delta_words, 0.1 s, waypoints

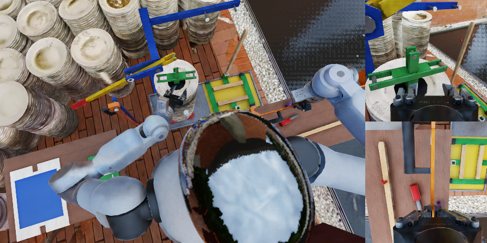R 485 844 271, 16 99 6, -27 -1 96, 6. L -10 902 380, 31 54 78, 95 -9 -31, 51. Camera 1474, 0 97 23, 100 0 0

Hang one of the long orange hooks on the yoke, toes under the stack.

R left 15 up 15 away 7 tipright 1 close 6 L up 9 near 6 tipaway 1 cw 4 tipright 1 close 4
